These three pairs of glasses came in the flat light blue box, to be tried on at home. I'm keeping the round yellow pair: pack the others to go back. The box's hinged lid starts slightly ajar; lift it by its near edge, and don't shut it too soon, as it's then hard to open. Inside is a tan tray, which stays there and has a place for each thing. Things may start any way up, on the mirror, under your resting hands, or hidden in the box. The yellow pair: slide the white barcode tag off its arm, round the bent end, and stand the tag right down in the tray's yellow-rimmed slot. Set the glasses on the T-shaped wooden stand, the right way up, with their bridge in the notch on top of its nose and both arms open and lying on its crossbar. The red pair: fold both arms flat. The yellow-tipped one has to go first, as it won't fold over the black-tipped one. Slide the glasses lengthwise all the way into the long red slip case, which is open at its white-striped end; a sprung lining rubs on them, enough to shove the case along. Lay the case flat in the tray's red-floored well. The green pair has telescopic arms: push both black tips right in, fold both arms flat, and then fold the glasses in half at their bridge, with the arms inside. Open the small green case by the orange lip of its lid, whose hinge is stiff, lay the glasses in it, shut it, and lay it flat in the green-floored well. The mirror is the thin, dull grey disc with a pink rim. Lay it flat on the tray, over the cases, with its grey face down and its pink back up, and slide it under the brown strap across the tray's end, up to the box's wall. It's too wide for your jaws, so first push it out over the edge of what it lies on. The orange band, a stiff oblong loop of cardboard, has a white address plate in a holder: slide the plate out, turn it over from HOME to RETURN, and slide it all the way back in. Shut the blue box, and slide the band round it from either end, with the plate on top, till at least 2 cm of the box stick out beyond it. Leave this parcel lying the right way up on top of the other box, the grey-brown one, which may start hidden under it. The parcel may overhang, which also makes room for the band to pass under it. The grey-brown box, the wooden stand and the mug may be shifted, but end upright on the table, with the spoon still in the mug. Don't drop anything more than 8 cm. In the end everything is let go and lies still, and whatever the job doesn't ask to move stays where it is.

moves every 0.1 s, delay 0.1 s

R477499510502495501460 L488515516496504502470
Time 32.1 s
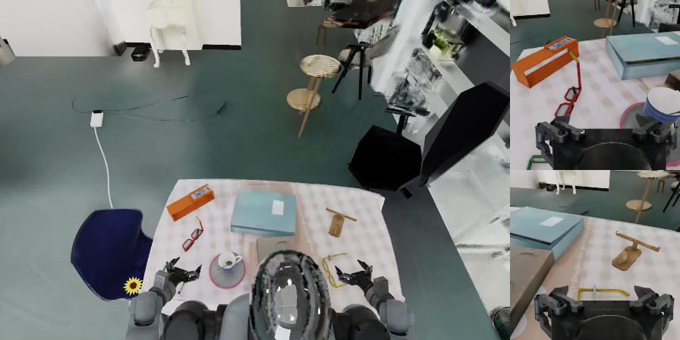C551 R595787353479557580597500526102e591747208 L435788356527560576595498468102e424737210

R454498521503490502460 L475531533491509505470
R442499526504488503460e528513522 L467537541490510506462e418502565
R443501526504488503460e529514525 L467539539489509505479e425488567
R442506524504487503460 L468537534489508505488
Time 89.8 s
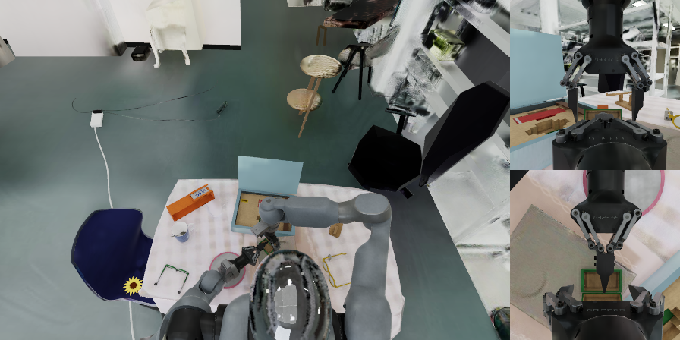C551 R518798375498600498437500578087e600693358 L516792378578506562562500422001e407763258

R498456505501513509500 L457472486499507510523
R496459506500520516500 L456467489498510514517
R498462506499523518500e540473476 L454464492500511515512e455441509
R496463505499523518500e531452473 L455471490499512515500e464440507
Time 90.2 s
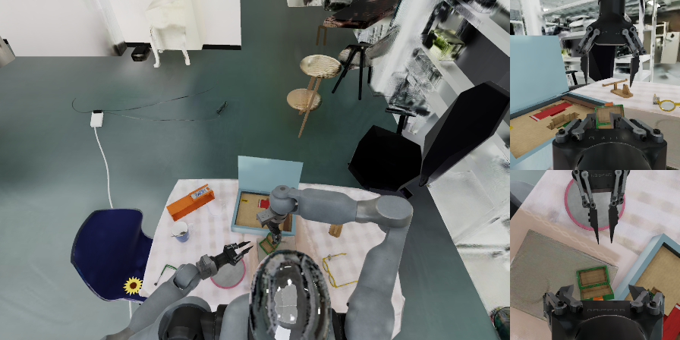C551 R517782377485599500452493587087e610689353 L500784373582519555555505416022e390746257

R502462511501523516500 L452481490498512515500
R503464508500523516500 L449487491498512516500
R502464505499523516500e531479468 L445496492497511517500
R501463505500522516500e530487468 L442500493497511518500
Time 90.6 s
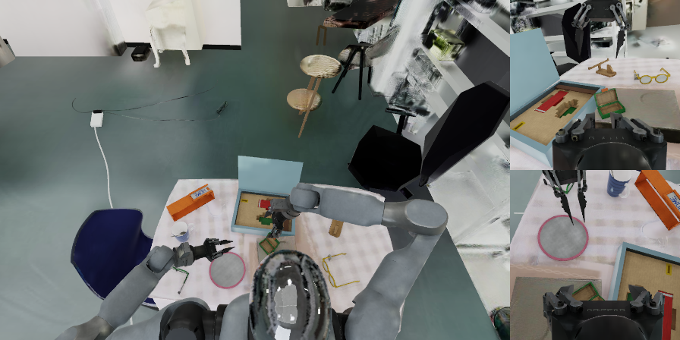C551 R512765379457590510494486599087e625675340 L478775367584541536533514407025e377722260

R500467505500520515500 L440505493497511518500
R499472502499518514500 L440506494498511517500
R499480500499512510500e514498483 L440509494497511517500
R499488499500506506500e505489489 L441509494497511517500
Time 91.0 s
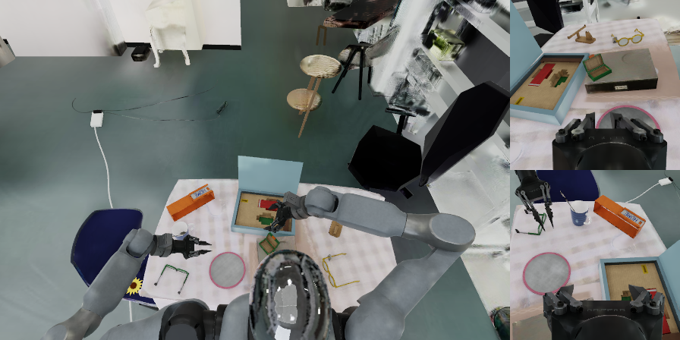C551 R511751381443579524525489596087e634674329 L454778363575563519512516402025e375715262

R501495500501503502500 L443513494498511517500
R502500499 L445517493498510516500
R501501499e494482498 L448523493497510515500
Re492477497 L450527493497509514500e495480517
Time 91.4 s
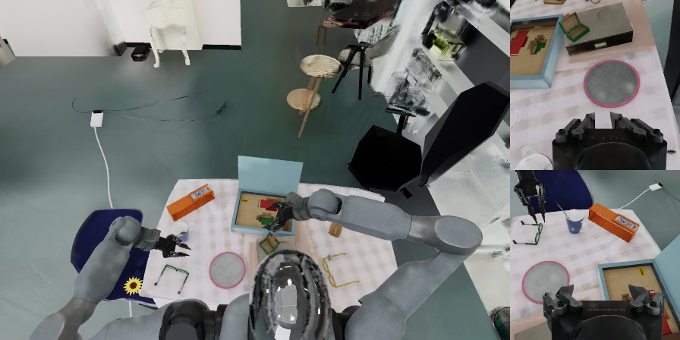C551 R510749381441576527529489595087e636672327 L434784360561579507493515401025e374711267

R502502500 L452533492497509514500e496480518
R502502499 L454537492497509513500
Re492481498 L461534494497507511500
Re489475497 L465532493497506510500
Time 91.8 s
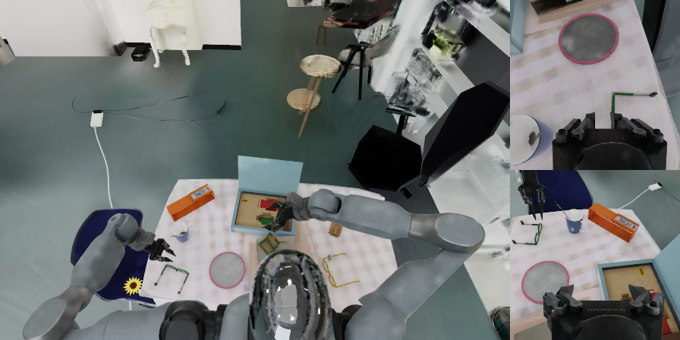C551 R510749382441576527530489595087e634666326 L412799358542590496475508403025e372703275

R502501500 L476522495498504507500
R501502499 L485513497499502504500
Re494488499 L493505499
Re494489499 L497502499
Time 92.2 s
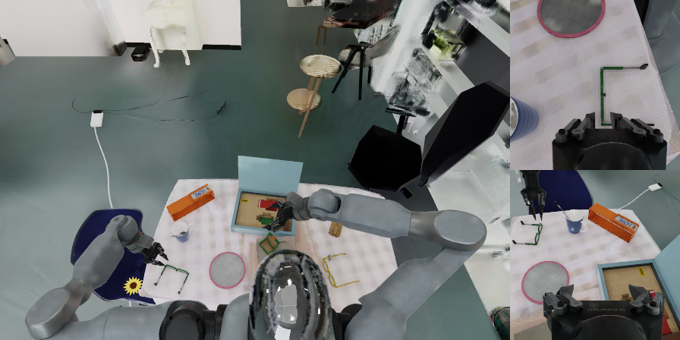C551 R510749382441576527530489595087e631660325 L404807356534594493469504405025e372701279

R502501499
hold
hold
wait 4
R492512504500500499464 L504509500
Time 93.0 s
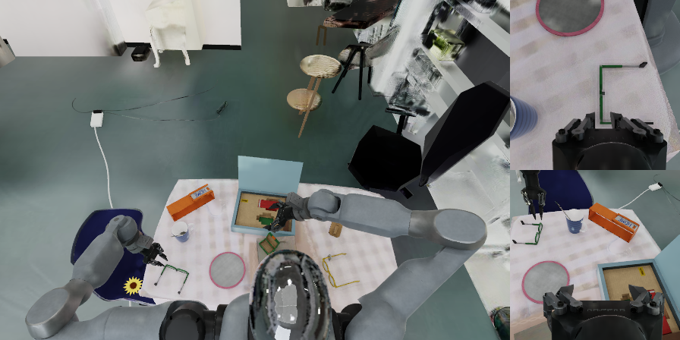C551 R510749381441576527530489595087e630658325 L403807356534594493469504405025e372701279

R483524507499500499464 L507518500
R487518504499499499474 L508521497
R496505502500500500492e488490504 L507520497498500501500
R499499503e491486498 L504513498
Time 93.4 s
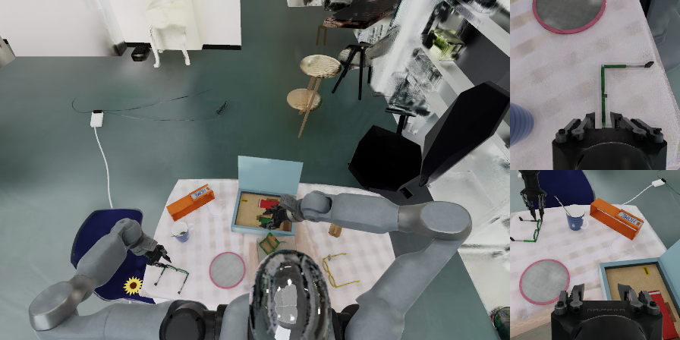C551 R506756382442578526529490595053e625658331 L406813356534594493469504405025e372699282

R501500502 L502505499
L500502500500499500475
L500500500500500500475
L500500500500500500485
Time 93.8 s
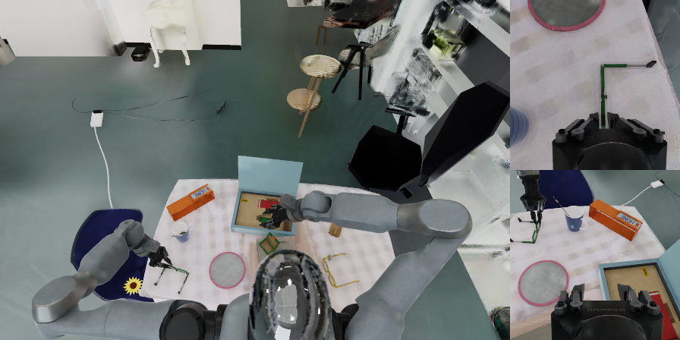C551 R506755383442577526529489595053e623655330 L407816356533594492469502405015e372697286

hold
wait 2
L502484501501500500496
L504468501
Re494491499 L519461512511501498496
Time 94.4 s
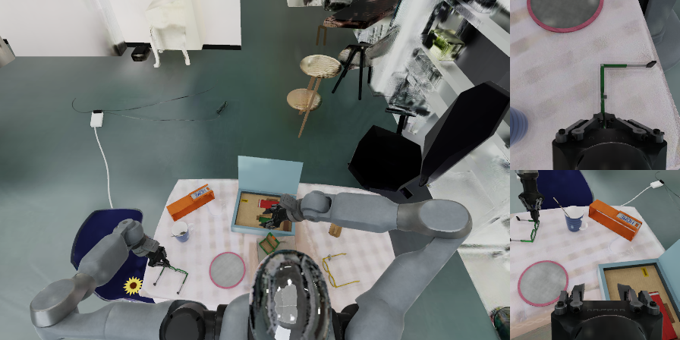C551 R506755383442577527529489595053e623655330 L406813355532594491469502405004e372699282

Re493489498 L531462518518502497496
L542464516521503495496
L546463520523504495496
L548465520524504495496
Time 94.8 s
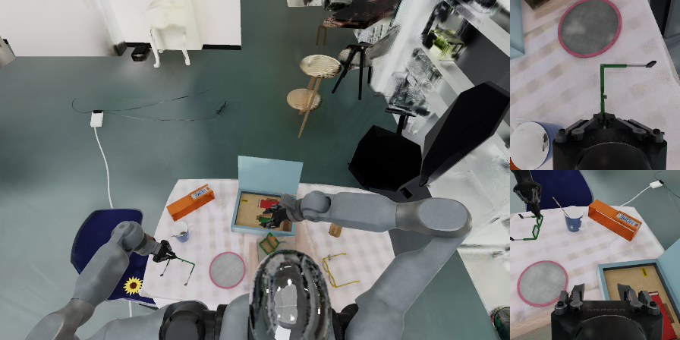C551 R506755383442577527529489595053e621652330 L418799361537592514468526409005e374710264

L548465521525504496496
Re495493499 L549467519525503496496
Re494493499 L550467519525504496496
L551469518525504495496e514515478
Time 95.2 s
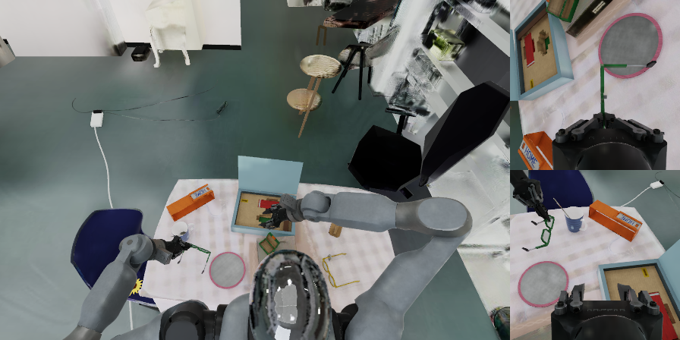C551 R506755383442577527529489595053e621651330 L436786370543579544467559426005e380719250

L550470519525504495496
L549473516524503495496
L550471518524503495496
L551472518524503495496
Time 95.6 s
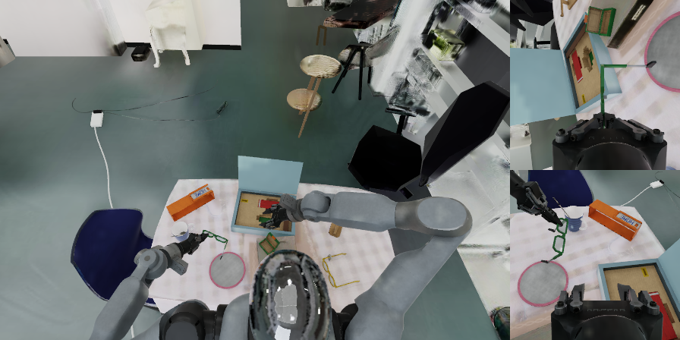C551 R506755383442577527529489595053e620650330 L455774379550555567469583454005e385726243

L550473519525503495496
L550477518525504495496
Re496495499 L550479519525504495496
Re496495499 L542484518522502495496
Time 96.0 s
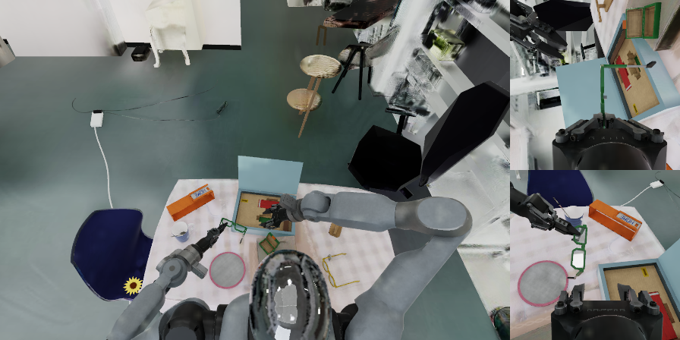C551 R506755383442577527529489595053e620650330 L476763387556523579474596491005e387735247

L536488516519502495496
L524493511512501497496
L514497508507500498496
L506496505504500499496
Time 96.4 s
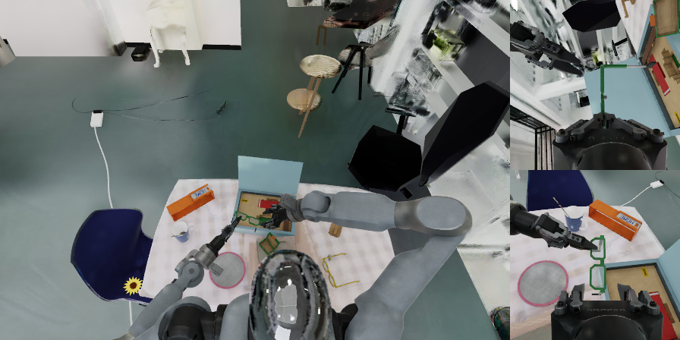C551 R506755383442577527529489595053e619649329 L489758392559501581479597514005e393748254

L501498503
L499498502
L500498501
L500498501
L499498501
L499498501
L500498501
L500498501
L500498501
L500498501
L500498501
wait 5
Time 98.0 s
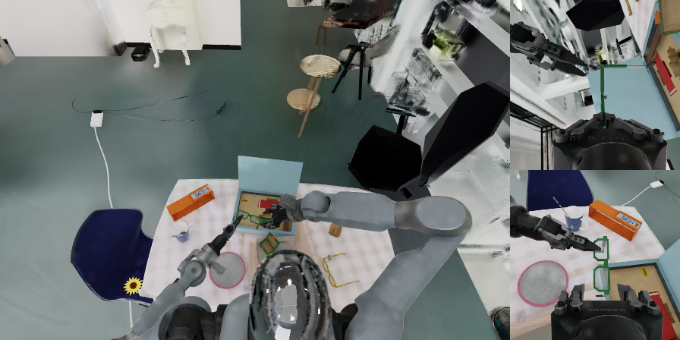C551 R506755383442577527529489595053e618649330 L490758393559499581479596516005e394750255

R494509504
R488518509499499500500
R487520508
R489515507
R492508503
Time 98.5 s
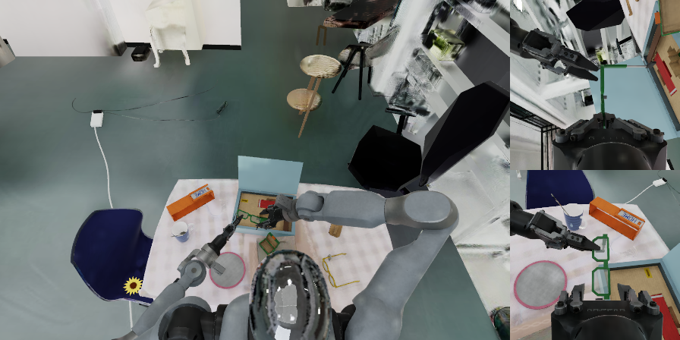C551 R502761386442577525529490595053e615651335 L490758393559499581479596516005e394750255

R496504502
R497501502501500500460
R498500501501500500460
R498500499500500500460e503505501
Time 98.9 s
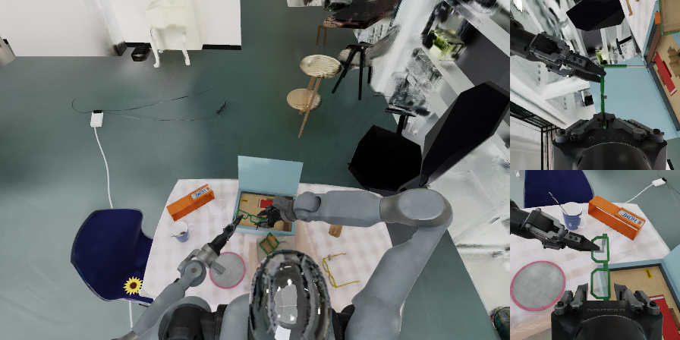C551 R501763387442577526529490595037e613652337 L490757393559499581479596516005e394750255

R499500500500500500469e504505501
R499499500500500500469
R499499500500499500469
L500500500500500500522
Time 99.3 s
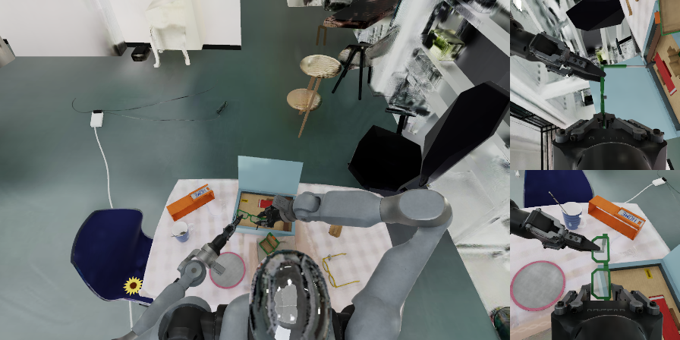C551 R501763387443578526529489595032e613653337 L490758393559499581479596516005e394750255

L500500500500500500522
L500500500500500500517
L500500500500500500505
hold
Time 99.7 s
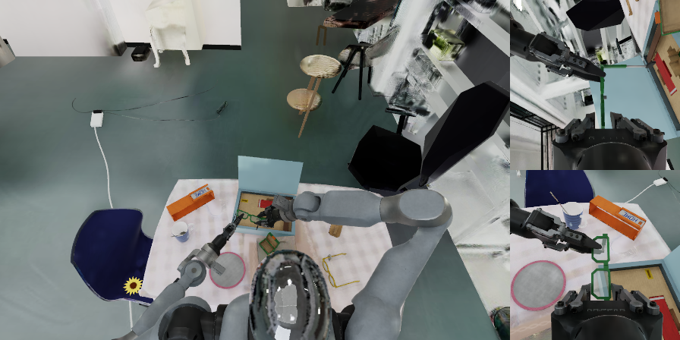C551 R501763386442578525528490595032e613653337 L490757393559499581479596516025e394750255

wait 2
L491503489
L482507479
L479529490499500500475
L480546505499500500475
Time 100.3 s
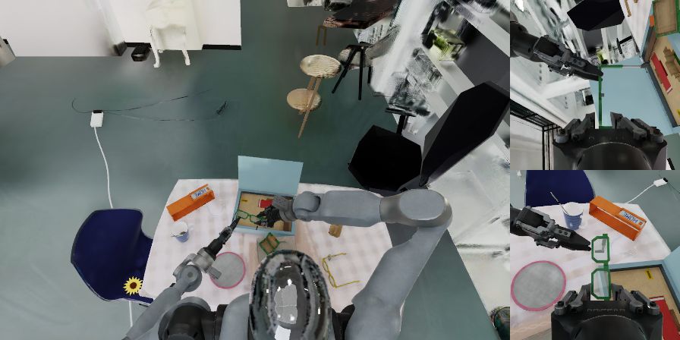C551 R501763386442578525528490595032e613653338 L486759388559498581480596517020e393746251

L478558513499499501485
L478558514
L488538523
L498519531
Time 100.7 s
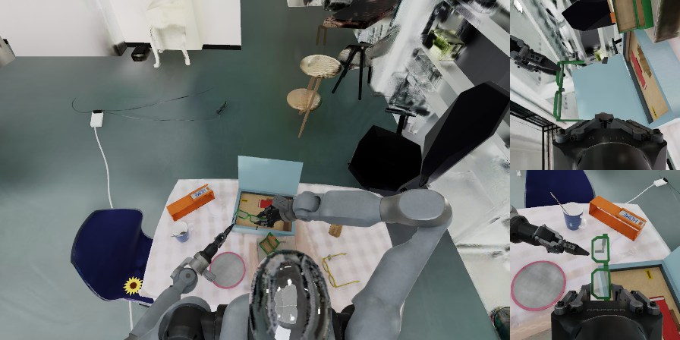C551 R501763386442578525528490595032e613653337 L480776392560497580480596518000e395750252

L503495519
L503488503
L504482496
L504480496
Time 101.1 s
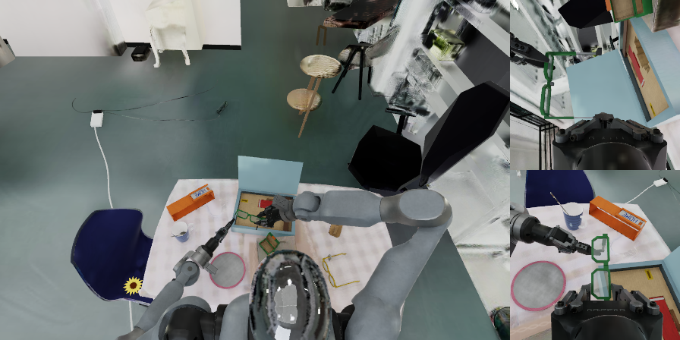C551 R501763386442578525528490595032e614653337 L480777399559498581480596517000e397755257

L504480496
L504480496
L502488497e493492500
L501496498e495495502
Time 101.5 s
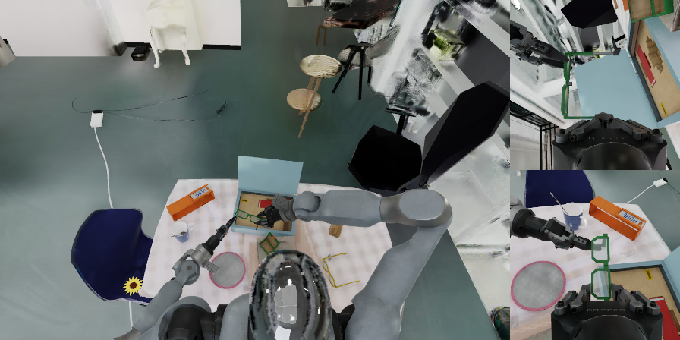C551 R501763387442577525528489595032e614653337 L481770398559499581479596516000e395752256

L492499501
L483501504
L485501505
L493503502
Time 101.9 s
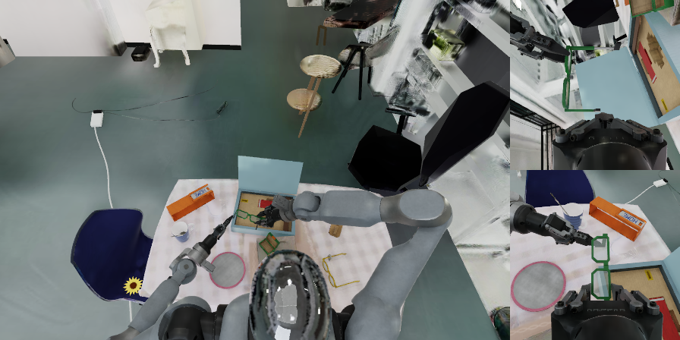C551 R501763387442577525528490595032e614653337 L478769399559498581480596517000e393750257

L499503499
L499502500
L499502500
L499502500
L499502499
L499502499
L499502500
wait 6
L502495498
L505490496
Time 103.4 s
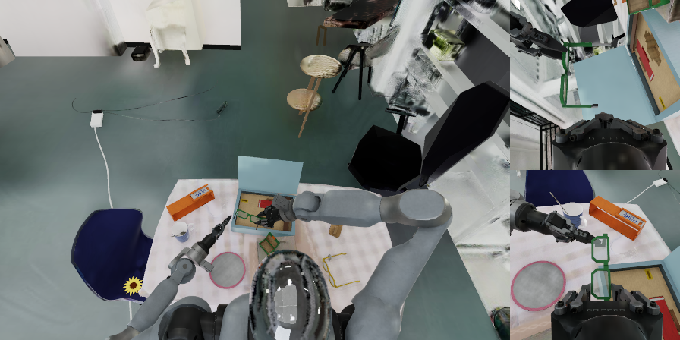C551 R501763387442578525528490595032e614653337 L477770399559498581480596517000e393750257

L516494494
L525502493
L530499492
L529492492
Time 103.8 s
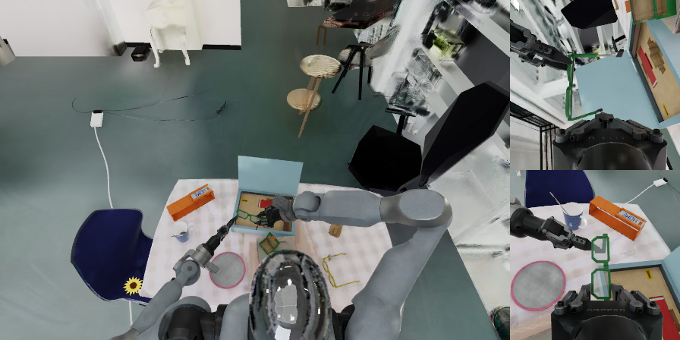C551 R501763387442578525528490595032e614653337 L484769397559499581479596516000e394751257

L525481492
L522476492
L514478494
L508484496
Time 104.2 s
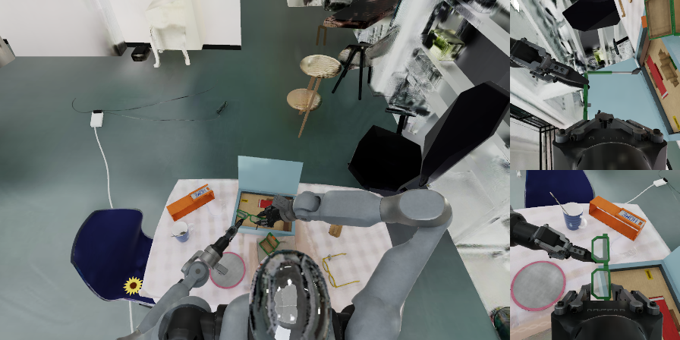C551 R501763387442578525528490595032e614653337 L493763394559499581479596516000e396753256

L494500490
L484512483
L494527485
L508534491
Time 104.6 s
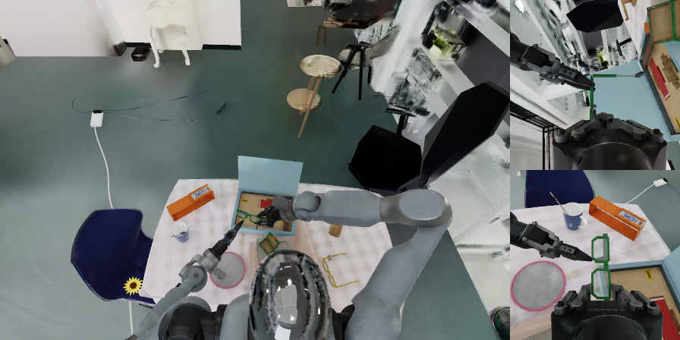C551 R501763387442577525528490595032e614653337 L491764389559498580480596518000e396751253

L520539494
L524541498
L526541499
L526540500
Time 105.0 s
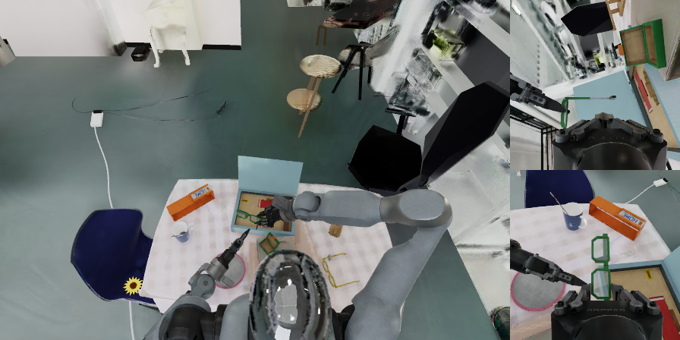C551 R501763387442577525528490595032e614653337 L499780386559498581479596517000e402758252

L519524513
L512509526
L506491519
L505485503
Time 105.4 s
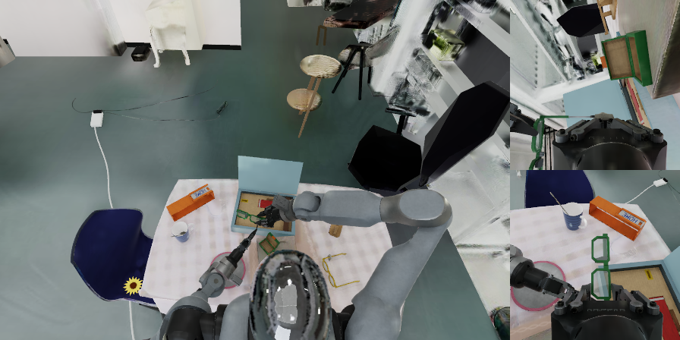C551 R501763387442577525528490595032e614653337 L506787392559498581479596517000e410766257

L505480496
L504479496
L504478496
L504478496
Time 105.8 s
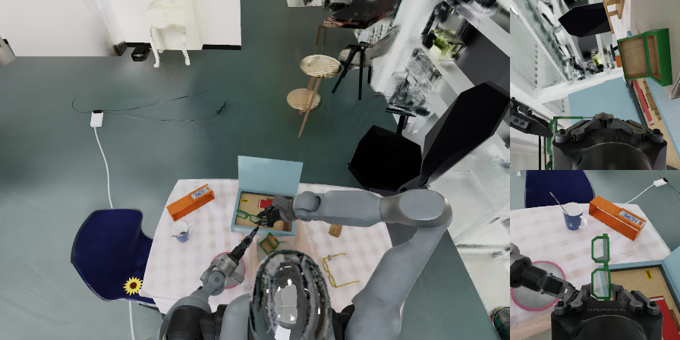C551 R501763387442577525528490595032e614653337 L508780391559499581479596517000e409765257

L502486498
L500494499
L503500499
L507504499
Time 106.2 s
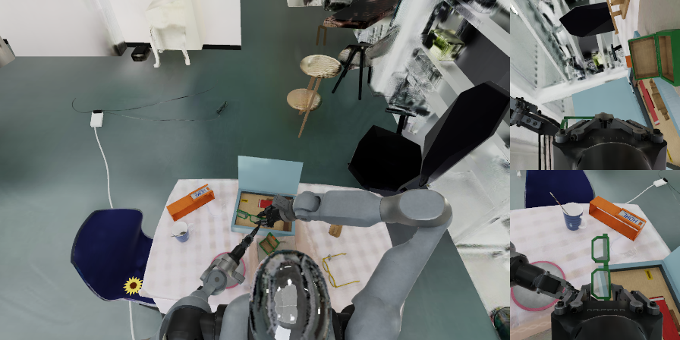C551 R501763387442577525528490595032e614653337 L509777391559499581479596516000e409765256

L510499498
L510493497
L495489501
L480489505
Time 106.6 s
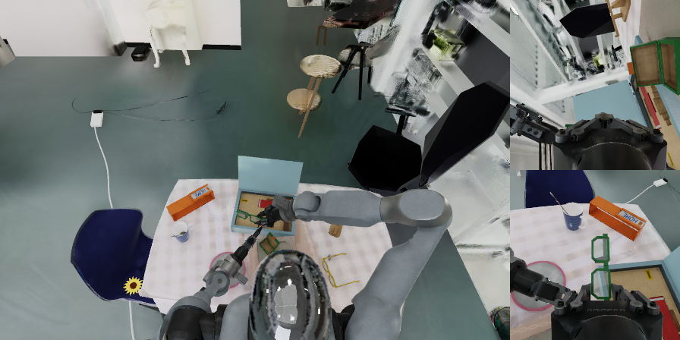C551 R501763387442577525528490595032e614653337 L511777390559499581480596516000e409765256

L474485506
L478480504
L485474501
L490471499
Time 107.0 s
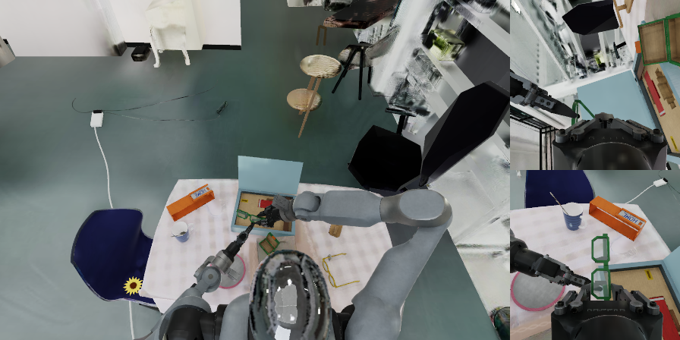C551 R501763387442577525528490595032e614653337 L502771392559499581480597516000e404761256

L497476497
L500483497
L501501489
L500513481
